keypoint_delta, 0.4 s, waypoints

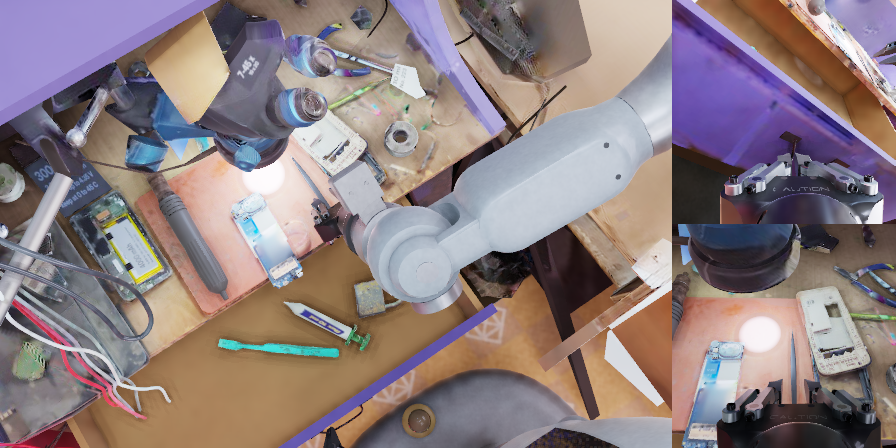R -16 983 294, -31 83 46, 83 0 56, 25. L -7 1102 -21, -8 46 89, 62 -67 40, 6. Camera 1025, 0 97 25, 100 0 0

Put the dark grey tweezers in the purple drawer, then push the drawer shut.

R496531507509500506493500495 L499500500497506498504498502
